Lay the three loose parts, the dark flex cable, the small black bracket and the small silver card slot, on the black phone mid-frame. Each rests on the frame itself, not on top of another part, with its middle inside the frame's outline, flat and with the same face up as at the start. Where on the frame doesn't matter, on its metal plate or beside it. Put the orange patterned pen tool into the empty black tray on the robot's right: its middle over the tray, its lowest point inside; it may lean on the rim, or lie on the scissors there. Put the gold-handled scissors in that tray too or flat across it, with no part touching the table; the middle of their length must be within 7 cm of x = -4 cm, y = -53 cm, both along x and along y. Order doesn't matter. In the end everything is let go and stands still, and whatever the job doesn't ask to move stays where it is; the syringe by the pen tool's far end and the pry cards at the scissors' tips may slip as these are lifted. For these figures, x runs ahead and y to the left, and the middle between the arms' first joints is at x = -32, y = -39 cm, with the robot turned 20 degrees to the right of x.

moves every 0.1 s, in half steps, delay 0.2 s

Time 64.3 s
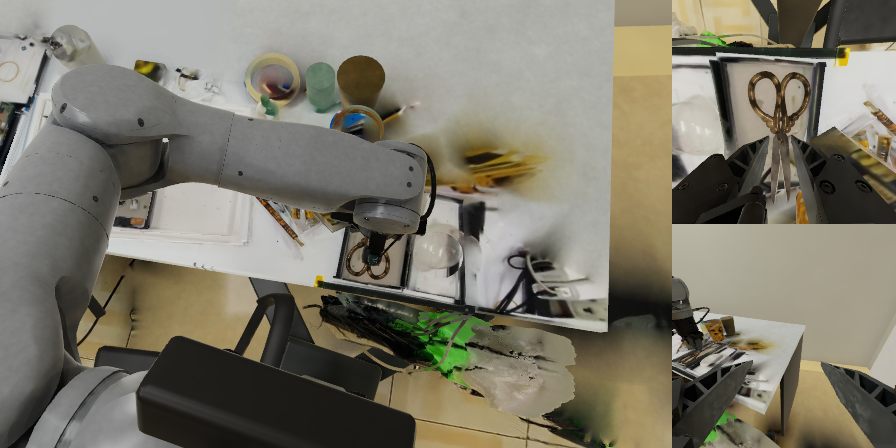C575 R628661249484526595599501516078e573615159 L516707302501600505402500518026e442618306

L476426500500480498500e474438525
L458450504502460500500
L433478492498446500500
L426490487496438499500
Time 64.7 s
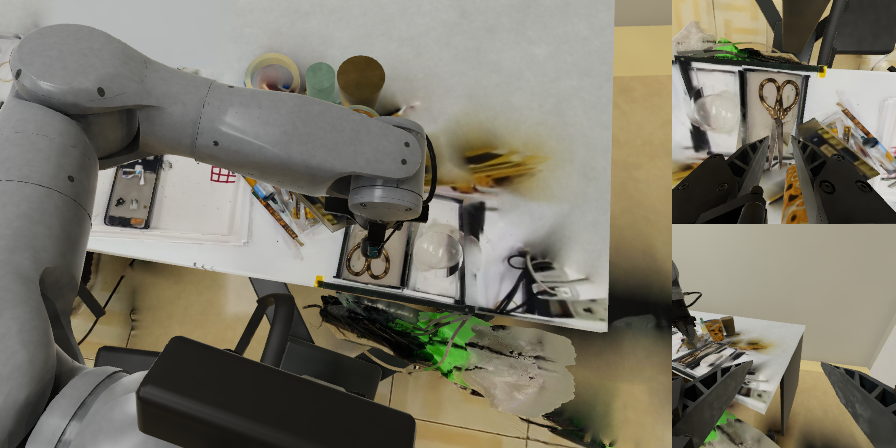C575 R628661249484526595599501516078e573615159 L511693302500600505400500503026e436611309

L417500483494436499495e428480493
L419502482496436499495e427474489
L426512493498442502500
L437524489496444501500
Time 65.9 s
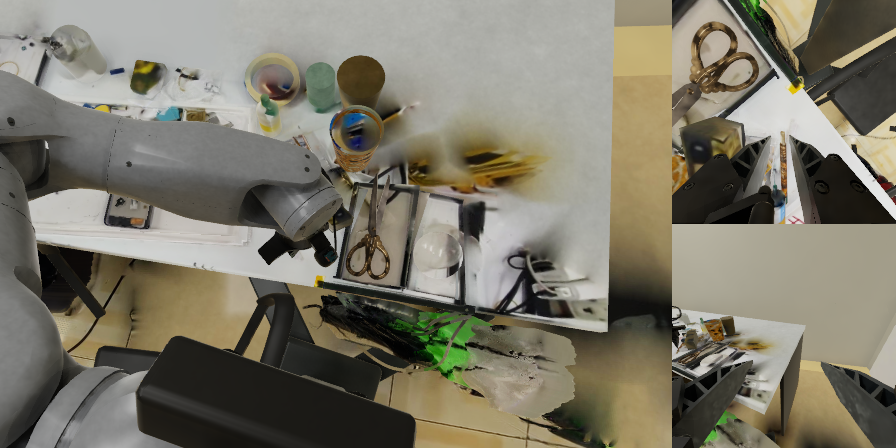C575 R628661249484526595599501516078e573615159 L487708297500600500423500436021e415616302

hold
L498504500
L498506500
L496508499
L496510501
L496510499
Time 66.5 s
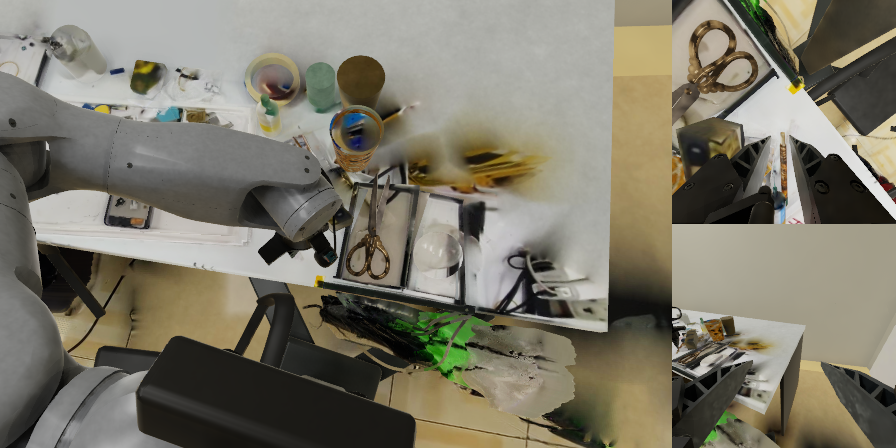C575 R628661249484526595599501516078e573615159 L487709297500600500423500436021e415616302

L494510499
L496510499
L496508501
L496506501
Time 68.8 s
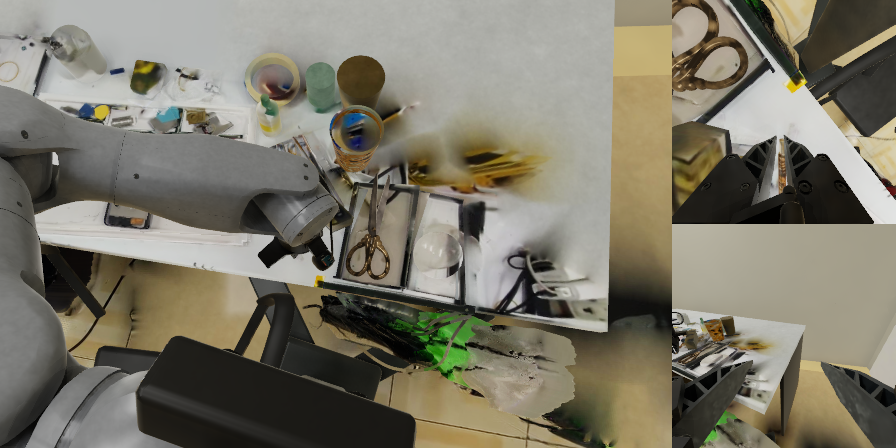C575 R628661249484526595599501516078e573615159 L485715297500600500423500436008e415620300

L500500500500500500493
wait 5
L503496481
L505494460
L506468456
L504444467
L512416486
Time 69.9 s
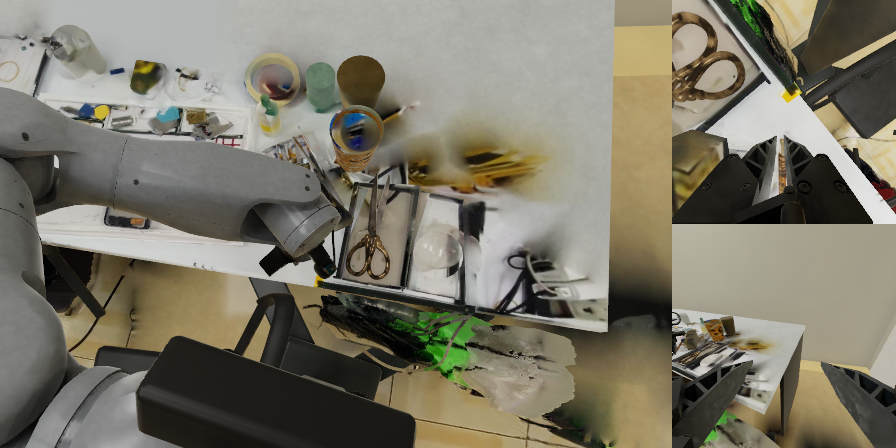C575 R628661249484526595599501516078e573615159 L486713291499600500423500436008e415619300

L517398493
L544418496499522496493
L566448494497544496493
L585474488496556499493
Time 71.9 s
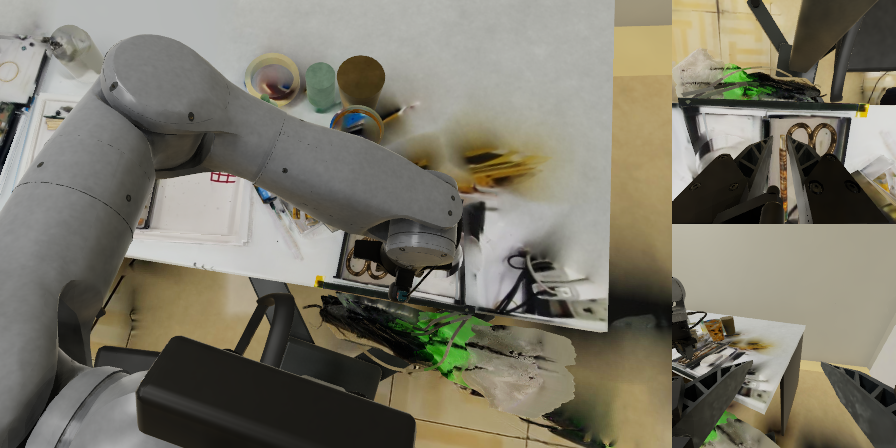C575 R628661249484526595599501516078e573615159 L524709285499600494401500515016e457612308

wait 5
L500484500
L500468500
L502450502
L502440502
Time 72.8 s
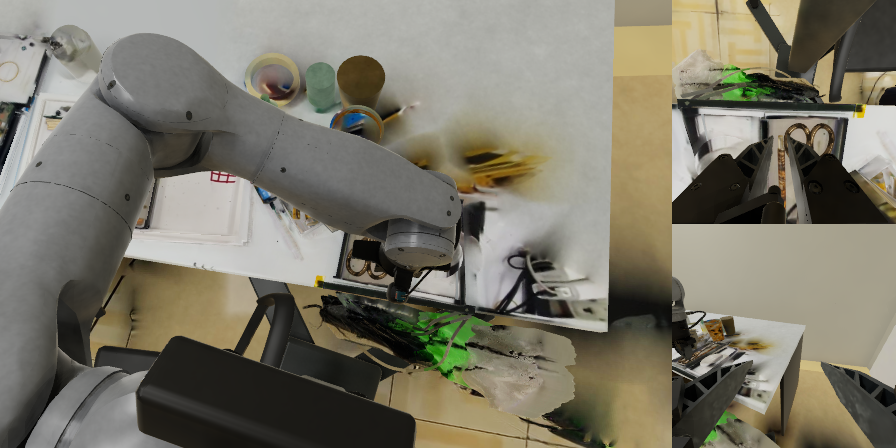C575 R628661249484526595599501516078e573615159 L523706285499600494401500515016e456611308

L504432501502500498514
L505428503502500498514
L503434504500500500523e501448514
L503442504500500500516e504446511
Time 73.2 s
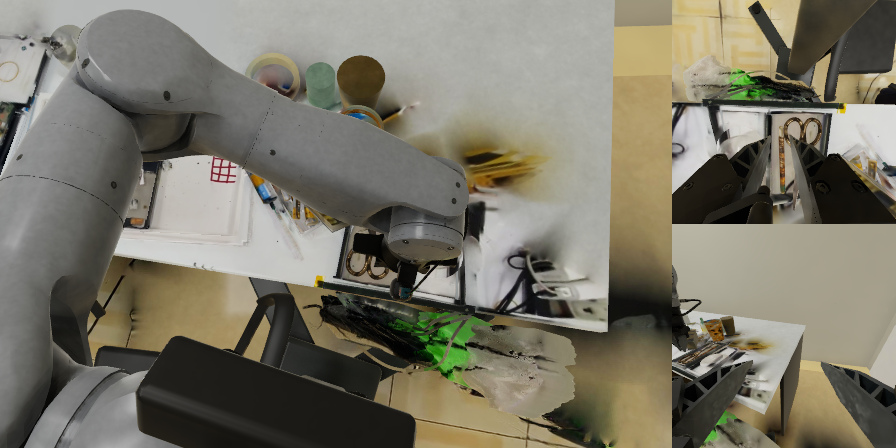C575 R628661249484526595599501516078e573615159 L523694285499600494401500515029e455605311

L503468506502500500508
L502490502
hold
hold
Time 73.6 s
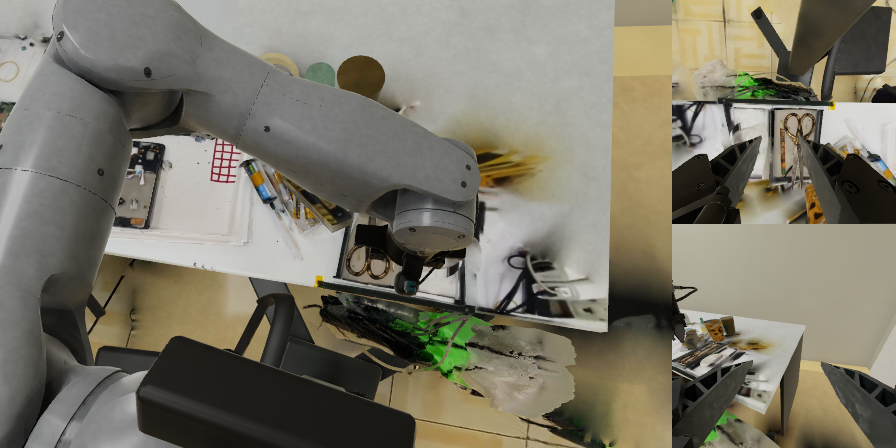C575 R628661249484526595599501516078e573615159 L524687285499600494401500515045e455599312

hold
hold
hold
hold
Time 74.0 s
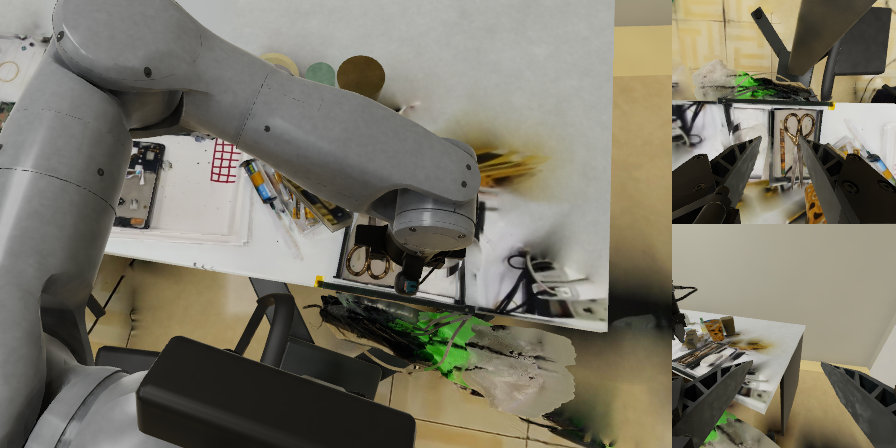C575 R628661249484526595599501516078e573615159 L524687285499600494401500515045e455599312

hold
hold
hold
hold
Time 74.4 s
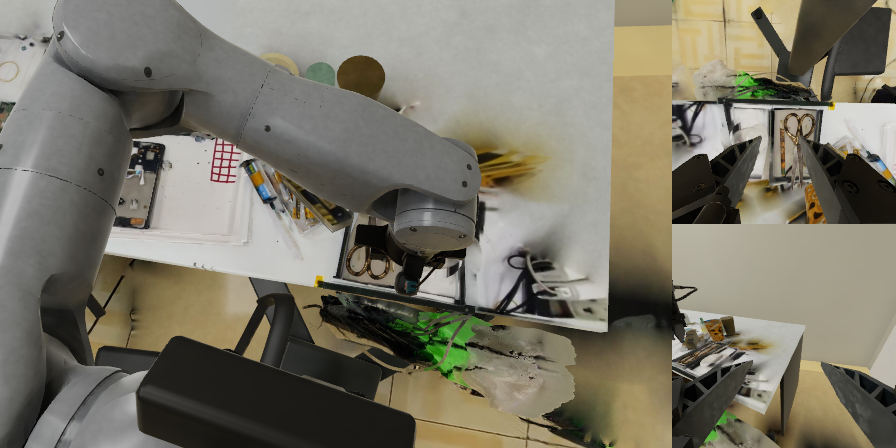C575 R628661249484526595599501516078e573615159 L524687285499600494401500515045e455599312

hold
hold
hold
hold
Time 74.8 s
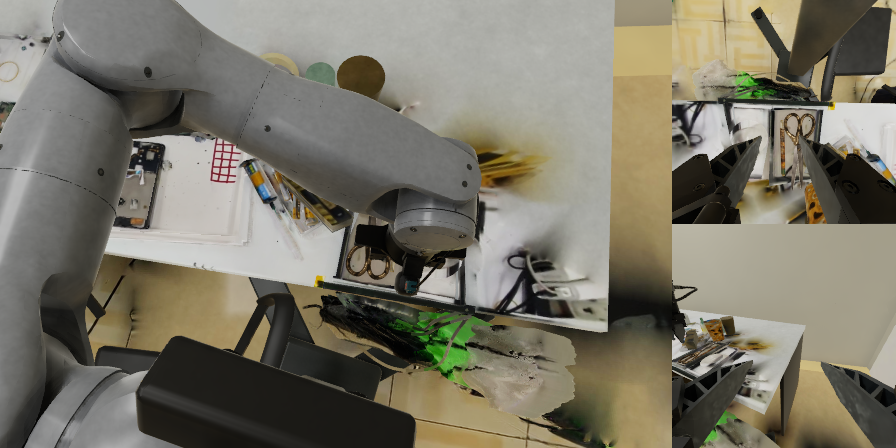C575 R628661249484526595599501516078e573615159 L524687285499600494401500515045e455599312

done
